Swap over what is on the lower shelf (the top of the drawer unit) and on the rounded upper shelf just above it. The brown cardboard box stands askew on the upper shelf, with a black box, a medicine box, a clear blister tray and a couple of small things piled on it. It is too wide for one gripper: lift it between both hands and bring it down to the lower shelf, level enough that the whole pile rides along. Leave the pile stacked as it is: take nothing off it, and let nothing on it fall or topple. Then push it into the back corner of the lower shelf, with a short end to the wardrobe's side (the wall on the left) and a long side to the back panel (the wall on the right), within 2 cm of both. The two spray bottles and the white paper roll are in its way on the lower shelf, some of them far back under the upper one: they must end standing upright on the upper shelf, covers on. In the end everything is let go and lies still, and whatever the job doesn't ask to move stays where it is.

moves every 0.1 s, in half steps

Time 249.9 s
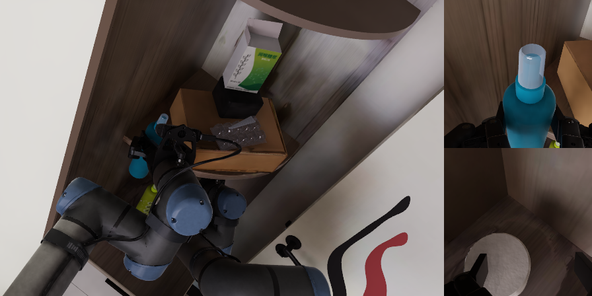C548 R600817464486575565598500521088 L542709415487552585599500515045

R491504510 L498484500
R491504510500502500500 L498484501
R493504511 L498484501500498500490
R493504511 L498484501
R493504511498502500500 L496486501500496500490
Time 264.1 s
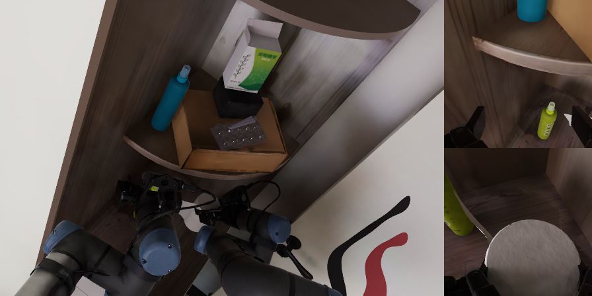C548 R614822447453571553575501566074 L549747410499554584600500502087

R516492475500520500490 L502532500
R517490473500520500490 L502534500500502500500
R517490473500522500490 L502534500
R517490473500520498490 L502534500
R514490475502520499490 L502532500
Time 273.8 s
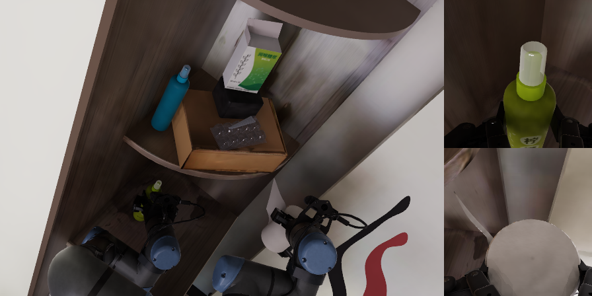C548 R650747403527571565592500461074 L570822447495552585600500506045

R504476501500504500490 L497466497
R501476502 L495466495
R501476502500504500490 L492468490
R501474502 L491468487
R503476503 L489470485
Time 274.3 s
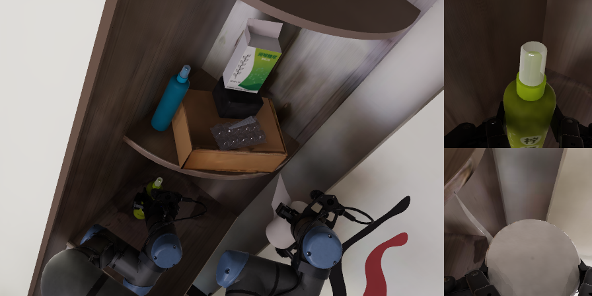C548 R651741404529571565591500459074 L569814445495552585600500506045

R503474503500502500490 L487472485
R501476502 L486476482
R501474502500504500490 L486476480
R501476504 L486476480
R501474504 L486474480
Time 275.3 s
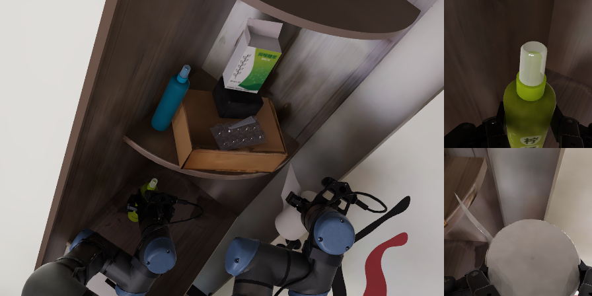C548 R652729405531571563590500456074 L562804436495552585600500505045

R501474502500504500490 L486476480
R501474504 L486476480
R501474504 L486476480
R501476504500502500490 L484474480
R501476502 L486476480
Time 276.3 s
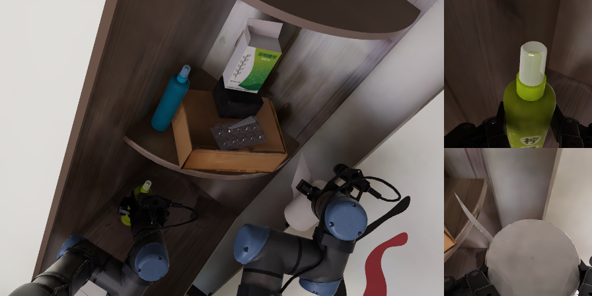C548 R653717406533571562588500452074 L556794427496552585600500504045

R501474504 L486476480
R501476504 L486476482
R501476504500502500490 L486478482
R501478506 L486476482
R501480513 L486476480
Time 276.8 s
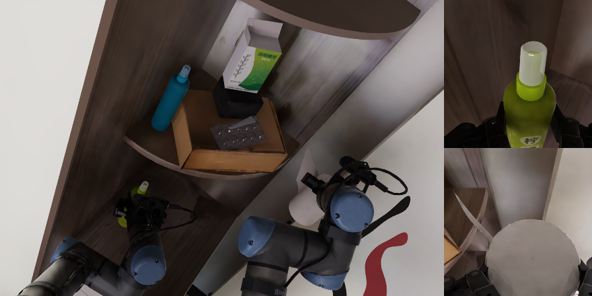C548 R653712407534571562587500451074 L553789423496552585600500504045

R500482518 L486474482500502500490
R499488522500498500490 L486474482
R496492524500496500490 L487472485
R496494524500494500490 L488472483
R498494524 L489472485
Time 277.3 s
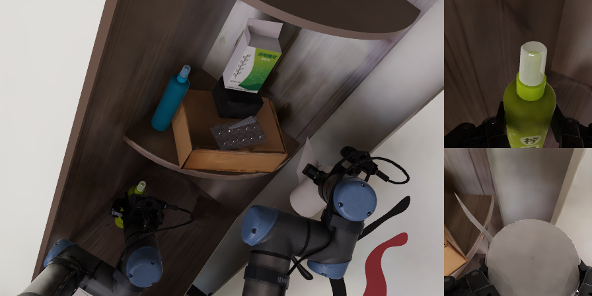C548 R653709412533571563588500453074 L550784419497552585600500504045

R498498526500494500490 L489472485
R498500526 L489470487
R498500526500494500490 L489470487
R498500524500496500490 L488470489
R498500526500494500490 L490470489
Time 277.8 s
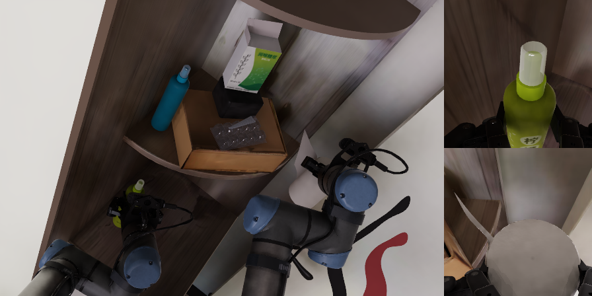C548 R652709418530571564590500457074 L548778416497552585600500504045

R496500526500494500490 L492468492
R498500526 L494466492502498499490
R498500526500494500490 L493464494
R498500524 L493466494
R496500524500494500490 L495464495
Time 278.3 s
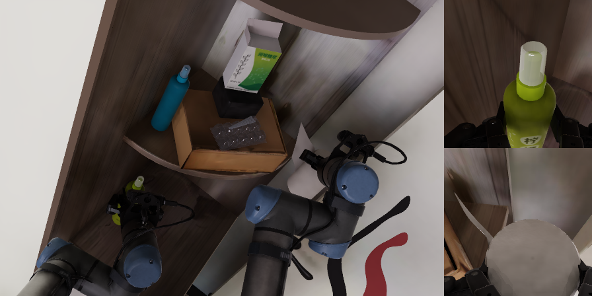C548 R652710424527571565592500461074 L546771414496552585600500504045

R496500526500496500490 L495464497
R495500528500494500490 L494464499
R498500526500494500490 L494464499500498500490
R498500524 L496466499
R496500526500494500490 L496464499
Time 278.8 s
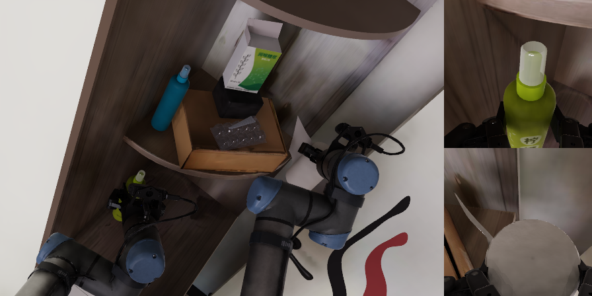C548 R651710430525571566594500465074 L545764414495552585600500505045

R496500526 L498464500
R493500527500494500490 L498462500502498500490
R496500526500494500490 L498464501
R495500528500494500490 L498464501
R498500526500494500490 L498464501500498500490
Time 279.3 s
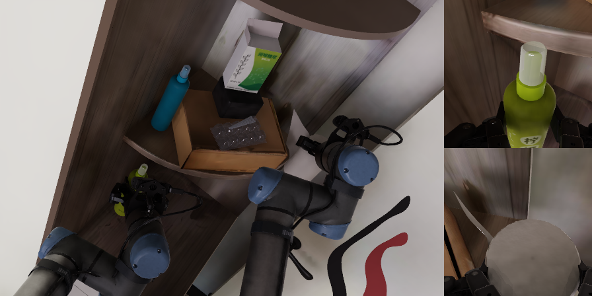C548 R650710436522571567595500469074 L545756414494552585600500506045

R496500526 L498462500
R496500524500494500490 L498464500
R494500523 L498464500
R494500525500494500490 L498466501500498498490
R494502525500494500490 L496464501
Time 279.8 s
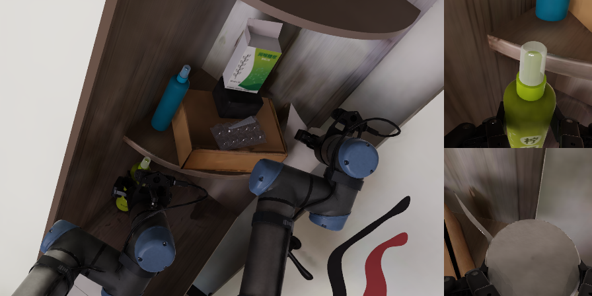C548 R649710441519571568596500472074 L544750414494552585600500507045

R495502528500492500490 L496464501
R496502526 L496462501502498500490
R495500528500496500490 L498462501
R494500525500494500490 L498464500
R494500525500494498490 L498466500500498500490
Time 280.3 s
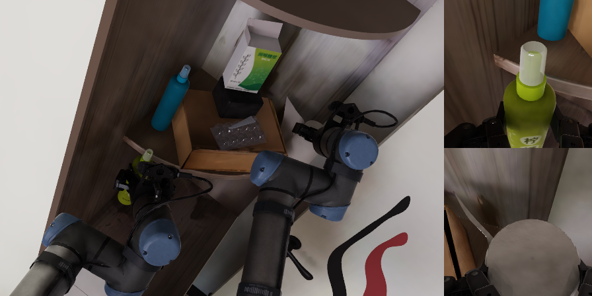C548 R648710447516571568597500477074 L543742415492552585600500509045

R494502523500494500490 L498466500
R494502525500494500490 L498464501
R493502527500490500490 L498464500
R493502527500490500490 L498462501502498499490
R494502525502492500490 L498464500
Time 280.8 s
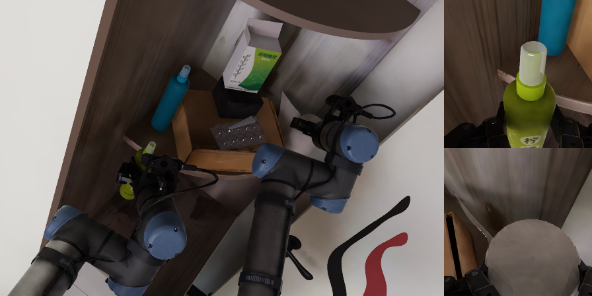C548 R646711454511571569599500484074 L543734415491552585599500510045

R492502523502492500490 L498464501500496500490
R494504523500490500490 L498466500
R492506523498488500490 L498464501
R494508517500492500490 L498466500
R496512509 L498464500
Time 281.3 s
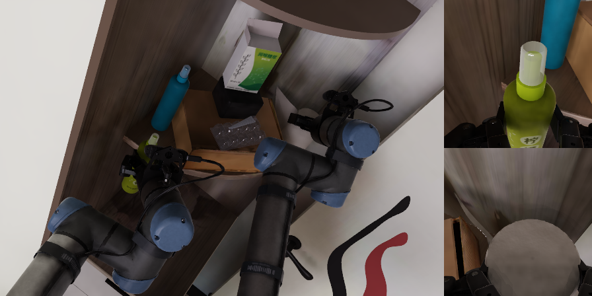C548 R645712458507571570600500491074 L543727415490552585599500512045

R499514504 L496464499502498500490
R500514502 L496464501
R500510500500498500514 L496464501
R500504500500498500514 L500466502500498498490
R500502498498498500514 L498466501
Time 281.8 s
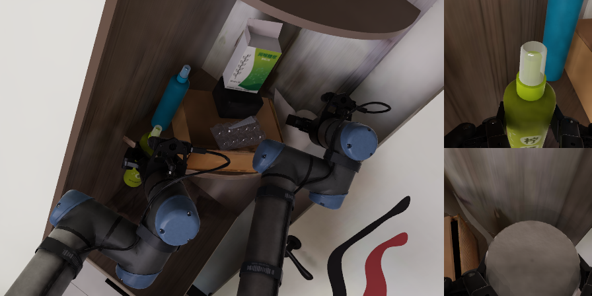C548 R645714459506570571600500492083 L542719415489552585599500513045

R500502500498500500510 L498464501
L498466500
L498464500500498500490
L498468501
L498478501
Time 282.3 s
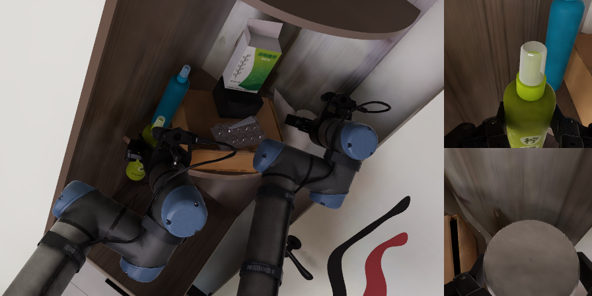C548 R645714459506571570600500492088 L541712415488552585599500514045

R498492491 L498478500
R496484483 L498474500500498500490
R495476476 L498464501
R498474475 L498466501
R498474475 L498466501502498500490
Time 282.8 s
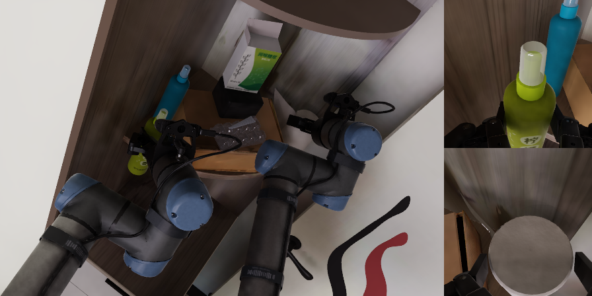C548 R645710455506571570600500492088 L541706416487552584599500515045

R498476475 L498466501
R498476475 L498466501
R499476477 L498466500
R499484485 L498480500
R500492492 L500492500
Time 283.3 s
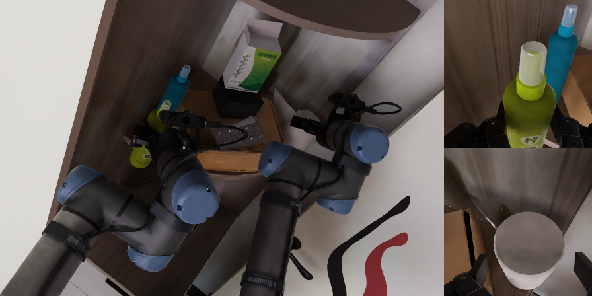C548 R644706451506571570600500492088 L541700416486552585599500516045

hold
hold
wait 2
R498502493502494499500 L503500511500496500490
R495504488503490495500 L505502524500494500490
R494502484506486493500 L509502531500492500490
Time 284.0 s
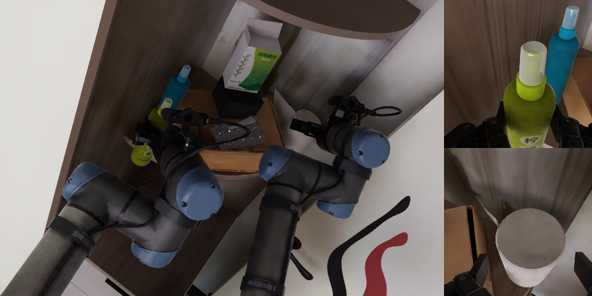C548 R643706449504570571600498496088 L541700418484552584598500518045

R494502484504484493500 L509502531500494500490
R495502486504486493500 L508502527
R495504486504486493500 L507504529500494500490
R493502486506486493500 L507502529500494500490
R493502486506484493500 L509502531500492500490
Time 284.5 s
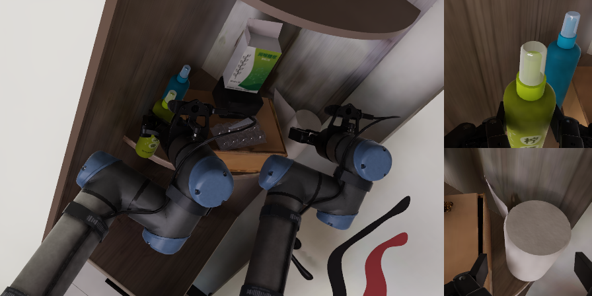C548 R642707446500567574599492507088 L543701425480552583597500523045

R493502486504484493500 L507502531
R495504486504486493500 L507504529500494500490
R495504486504486493500 L507504529500494500490
R494502484506486493500 L507504529500492500490
R494502484504484493500 L509504529
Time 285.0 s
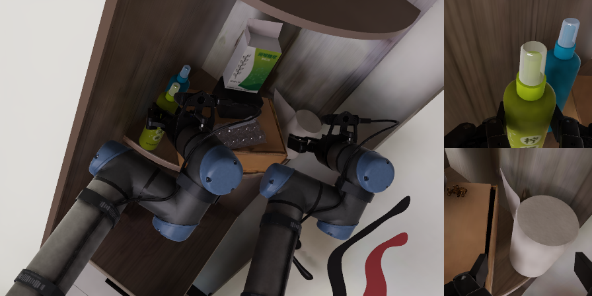C548 R641708443494565576597486519088 L545702432476552582596500528045

R493502486503486495500 L508502527500494500490
R495504486503486495500 L507506522
R493504486504488493500 L504508517
R494502484506486493500 L502512509
R493502486506486493500 L501512504
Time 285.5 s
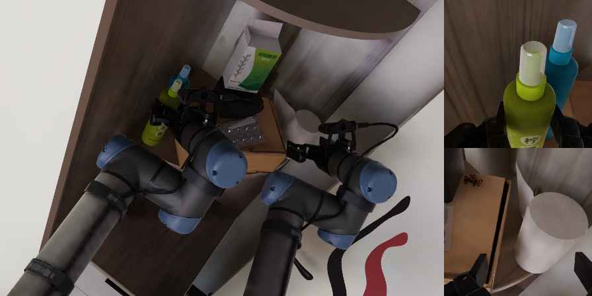C548 R639708439489563577594481529088 L546704436474552582595500530045

R495504486504484493500 L500512502500498500514
R493504486504486493500 L500506500500498500514
R494504484504486493500 L500504500500498500514
R494502484506486493500 L500502500500500500509
R495502486504486493500
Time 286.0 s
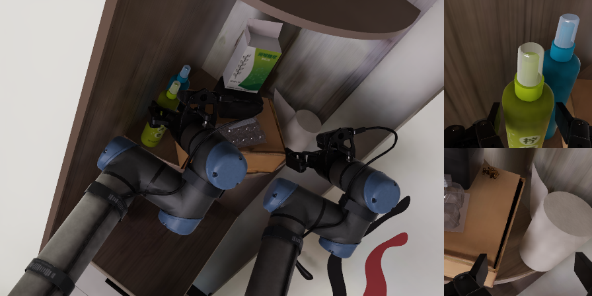C548 R638709436484561578588474539088 L546705436474551582595500531059

R493502486504486493500
R493504486504486493500
R494504484504484493500
R496504485504484493500 L503502488
R494504484503486495500 L508500477
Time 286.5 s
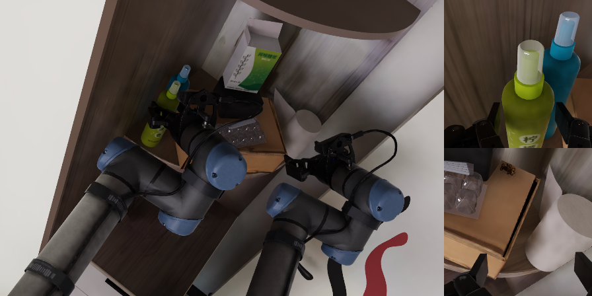C548 R636710433478560577581468548088 L547705435474551582595500530059

R493506486503486495500 L510500467
R493506486504486493500 L510498467
R493506486504486493500 L510500469
R493506486504488493500 L511500470500504500500
R493508486503488495500 L513502470500506502500
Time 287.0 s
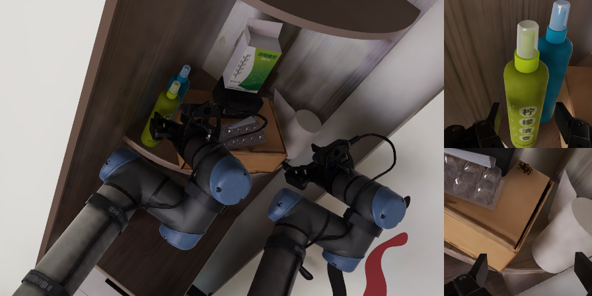C548 R634711429473559576574462556088 L549705428474551582596501529059

R495508486503488495500 L515502471501508502500
R495508486503486495500 L517504473501512506500
R495508488503488495500 L518506476502516509500
R495512488503488495500 L524508479501524513529
R495512488503490495500 L525510481503528513529
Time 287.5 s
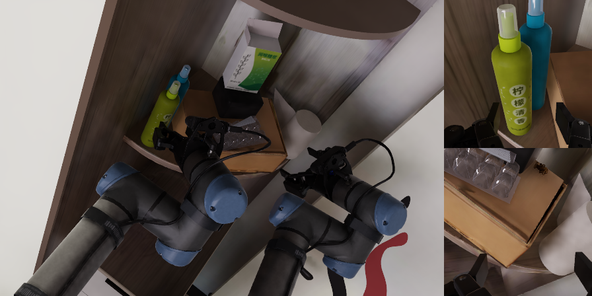C548 R633713426468558575567458562088 L553707423482549585598507517066

R495512488503490495500 L527512484503530515527
R494512490503492497500 L524512485503530515514
R496514493503492497500 L526512486503530515500
R496514493503494497500 L524512485503532515500
R496514493503494497500 L526514486503530515500
